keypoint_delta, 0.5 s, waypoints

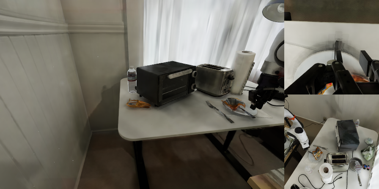R 556 325 509, 0 100 0, -99 0 -17, 33. Camera 413, 0 46 89, 100 0 0

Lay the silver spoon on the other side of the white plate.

R513497505496499497504500499
